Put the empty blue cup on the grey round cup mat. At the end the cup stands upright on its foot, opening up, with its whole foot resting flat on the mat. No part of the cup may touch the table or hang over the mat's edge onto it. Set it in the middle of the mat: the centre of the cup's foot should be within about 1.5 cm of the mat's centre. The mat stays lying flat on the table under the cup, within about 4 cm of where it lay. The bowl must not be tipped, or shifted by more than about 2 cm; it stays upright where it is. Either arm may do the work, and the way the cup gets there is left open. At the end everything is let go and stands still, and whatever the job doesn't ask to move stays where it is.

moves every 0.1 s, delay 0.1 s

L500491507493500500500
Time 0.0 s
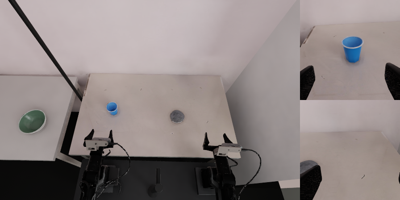C561 R587712320507519598600497494094 L437713324503528596600500497094

L501482513485499500500
L501474524481499499500
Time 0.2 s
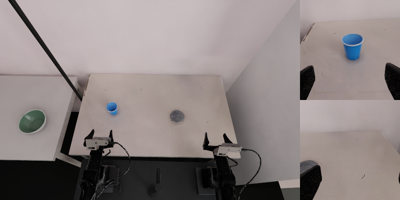C561 R587712320507519598600497494094 L437713325501537593600500498094

L503470532481499499500
L503478539481499499500
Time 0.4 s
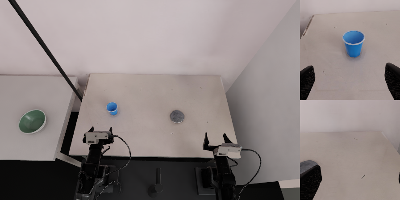C561 R587712320507519598600497494094 L437710328501544590600500499094

L503485542480499499500
L502490532486500499500
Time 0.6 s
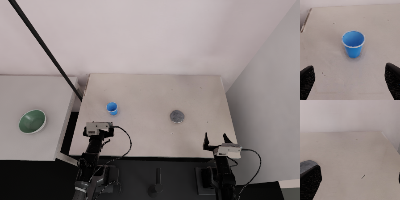C561 R587712320507519598600497494094 L438707335500557582600500500094

L502496532487500499500
L502501535486500499500
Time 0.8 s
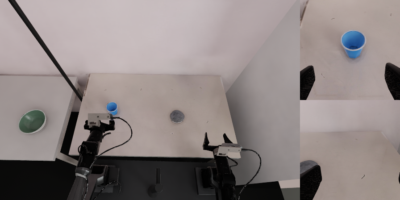C561 R587712320507519598600497494094 L438707339500563578600500500094

L503499536488499499500
L502504537488499498500
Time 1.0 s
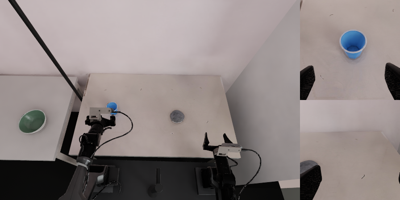C561 R587712320507519598600497494094 L438709347499571570600501500094

L502508535488499498500
L502509534489500499500
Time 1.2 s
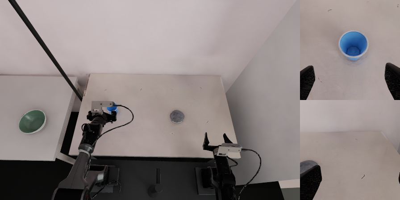C561 R587712320507519598600497494094 L439712353499577564600500501094

L502504523492500499500
L502502517494499499500
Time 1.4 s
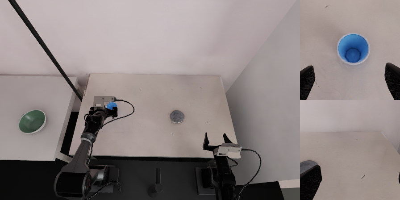C561 R587712320507519598600497494094 L439715358499581559600501501094

L502501514495499499500
L502501513496499499500
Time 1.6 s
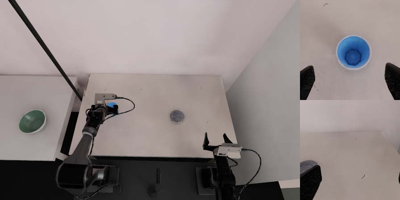C561 R587712320507519598600497494094 L439716360499582557600501501094

L502500511497500499500
L502497508497500499500
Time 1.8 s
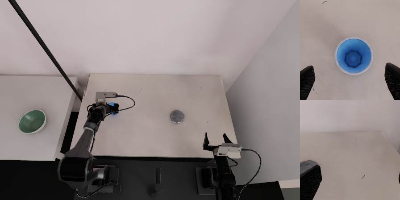C561 R587712320507519598600497494094 L439719363499584554600501502094

L503495506
L503494505498500499500
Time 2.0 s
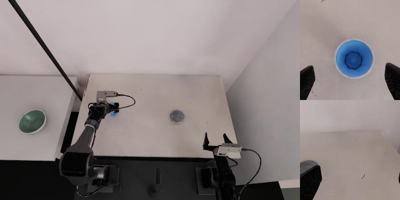C561 R587712320507519598600497494094 L439720364499585552600501502094

L503493504
L503493504499500499500
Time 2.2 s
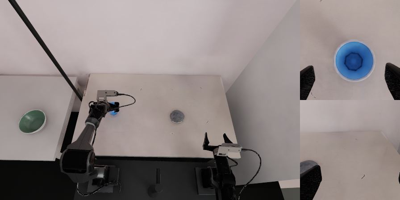C561 R587712320507519598600497494094 L439721365498586551600501502094

L503492503
L503490501
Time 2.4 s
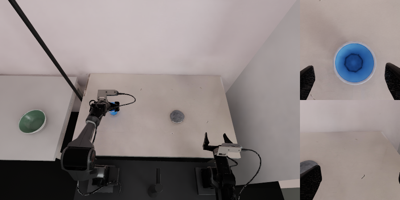C561 R587712320507519598600497494094 L439722366498587550600501502094

L503488500
L504486499
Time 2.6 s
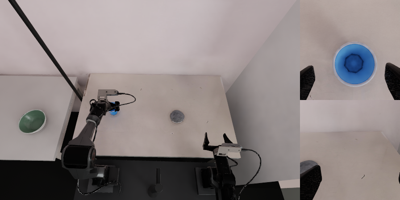C561 R587712320507519598600497494094 L439723366498587549600501502094

L504486498
L503486498
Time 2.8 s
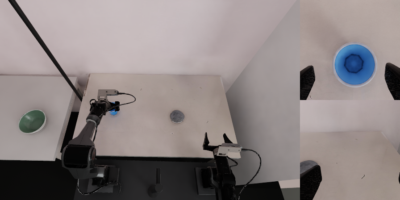C561 R587712320507519598600497494094 L439723367498587549600501502094

L503486498
L503487498
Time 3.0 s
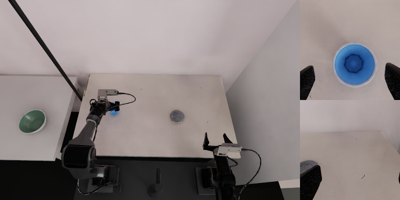C561 R587712320507519598600497494094 L439723366498587549600501502094

L502489499
L501494499
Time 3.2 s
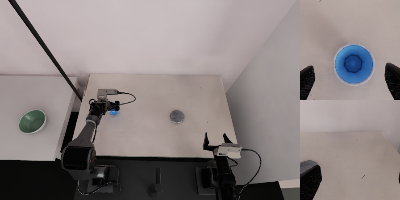C561 R587712320507519598600497494094 L439720366499586550600500502094

L501498499
hold
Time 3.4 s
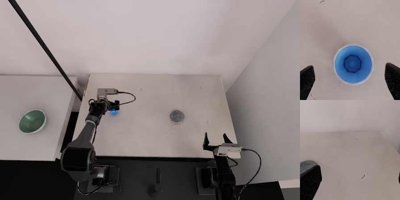C561 R587712320507519598600497494094 L439720366499586550600500502094

hold
hold
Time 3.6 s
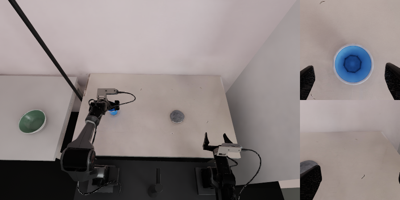C561 R587712320507519598600497494094 L439720366499586551600500502094

hold
L502514503
L504524505
L504527505
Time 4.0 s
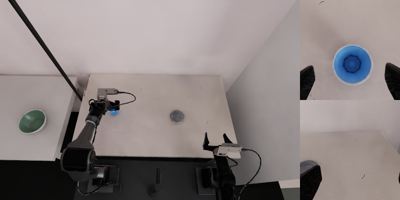C561 R587712320507519598600497494094 L440721367500586551600500502094

L502527507
L500524508499500500500
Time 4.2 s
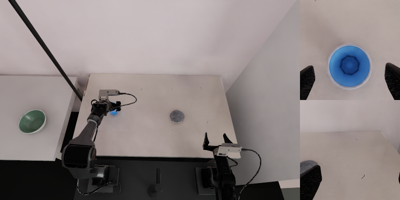C561 R587712320507519598600497494094 L441725367500586550600499502094

L499521509
L499518508
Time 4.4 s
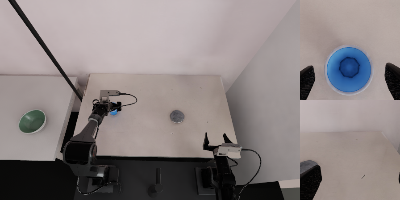C561 R587712320507519598600497494094 L441728368500587550600499502094

L499515507
L499513506
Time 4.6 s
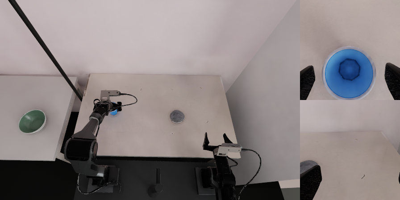C561 R587712320507519598600497494094 L441730370500587549600499502094

L499512506
L499511506
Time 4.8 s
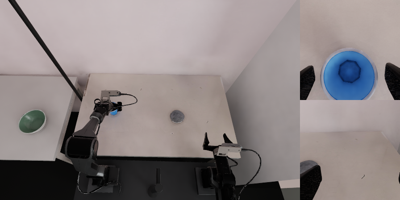C561 R587712320507519598600497494094 L441732370500587549600499502094

L499511506
L499509505
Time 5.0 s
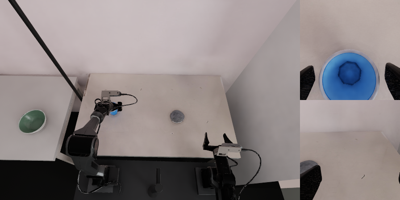C561 R587712320507519598600497494094 L441734371500587549600499502094

L499505503501500501494
L499503502501500501494
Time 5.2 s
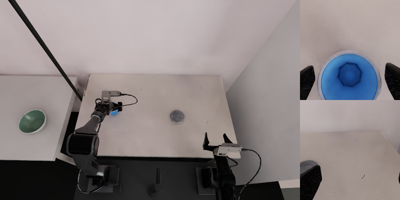C561 R587712320507519598600497494094 L441735372500587549600499502092

L499502502501501501488
L499502501501501500488
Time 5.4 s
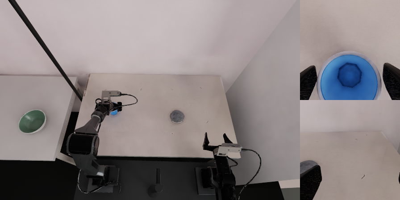C561 R587712320507519598600497494094 L441735372499587549600500502087

L499502501501501500488
L500503500500500500488
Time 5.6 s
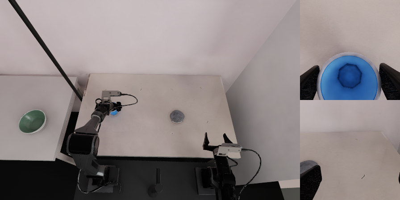C561 R587712320507519598600497494094 L441734372500587550600500501076

L500503499500500500488
L499502499500500500488
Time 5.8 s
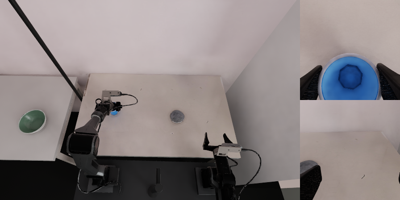C561 R587712320507519598600497494094 L441734372500586550600500501071

L499502499499499500488
L500503498499500500494
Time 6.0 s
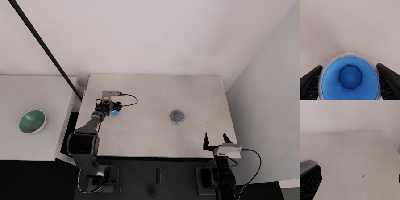C561 R587712320507519598600497494094 L441734373500586551600500501071

L500502498499500500494
L500502498499500500494
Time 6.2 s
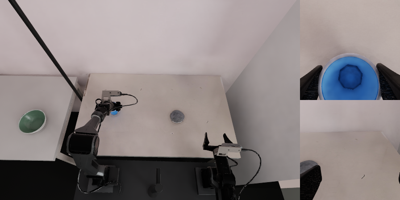C561 R587712320507519598600497494094 L441734373500586551600500501071

L500502498499500500504
L500502498
L500502498
L500502498
L500502499
L500502499
L500502499
L500502499
L500502499
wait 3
L502492499
L505482499499501500500
L516470498499505500500
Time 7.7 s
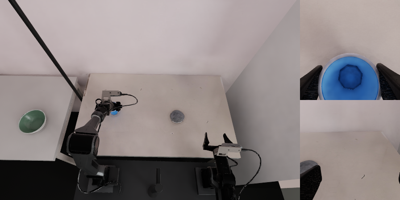C561 R587712320507519598600497494094 L441734372500587550600500501071

L528458499501508500500
L539458504504512500500
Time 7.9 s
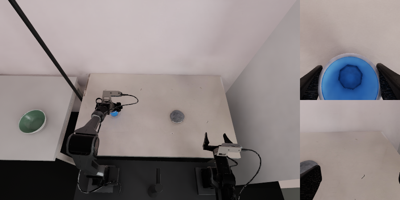C561 R587712320507519598600497494094 L444732370501589545600500498071

L545463507506513499500
L547472506505514499500
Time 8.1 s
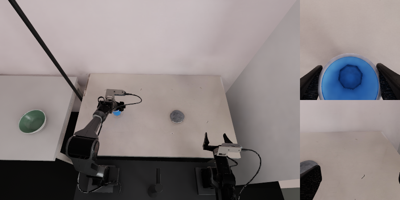C561 R587712320507519598600497494094 L449729370503589546600500492071

L535476506505510499500
L535477506505510498500
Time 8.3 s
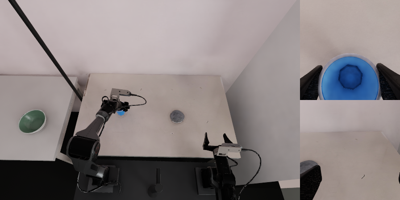C561 R587712320507519598600497494094 L458727369507589545599500483071

L539479506505511498500
L546479505505513498500
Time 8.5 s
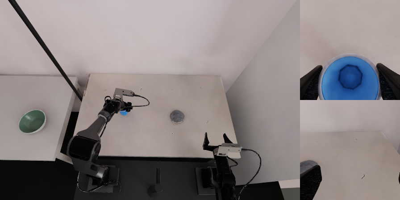C561 R587712320507519598600497494094 L462726369510589545598500478071

L537481506505510498500
L537482505505510498500
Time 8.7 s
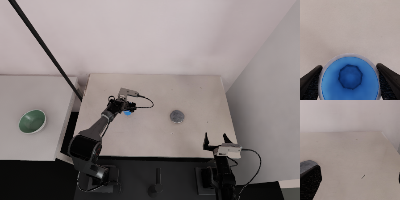C561 R587712320507519598600497494094 L469726368513589544596500471071

L540482505505511498500
L547481505505512498500
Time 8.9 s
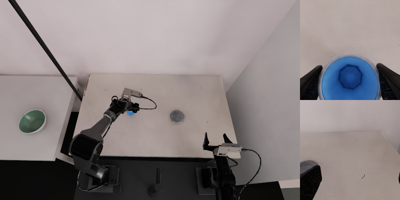C561 R587712320507519598600497494094 L474726368515589543594500466071

L538481506505509498500
L538481505504509497500
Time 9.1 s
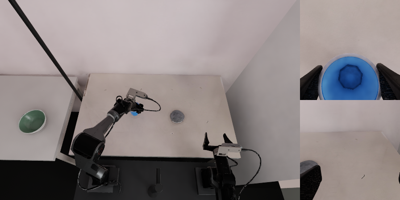C561 R587712320507519598600497494094 L481726367519589542592500460071

L541480505504510497500
L546479505505511497500
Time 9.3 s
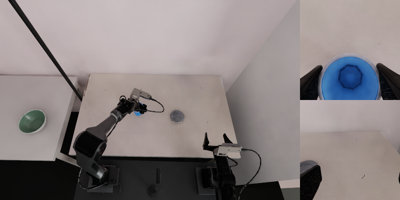C561 R587712320507519598600497494094 L485726367520589541590500456071

L538480504505509497500
L538479504505509497500
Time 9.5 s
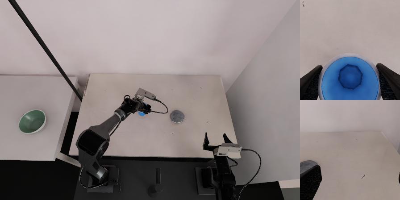C561 R587712320507519598600497494094 L492725367523589540587500450071

L542479503504509497500
L548477504505510497500
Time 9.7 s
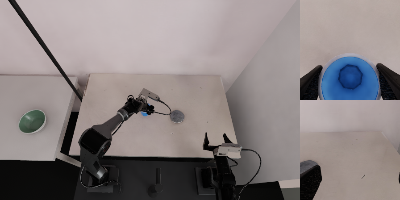C561 R587712320507519598600497494094 L496726366524589539585500448071

L539477503505508496500
L538477503505508496500
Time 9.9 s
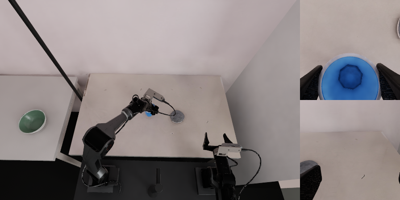C561 R587712320507519598600497494094 L503726366526589538582500443071

L541476503505508496500
L548475503505509496500
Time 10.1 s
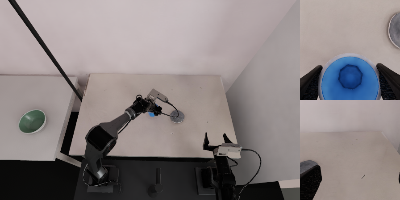C561 R587712320507519598600497494094 L507726366527589537580500440071

L539474502505507496500
L539475502504507496500
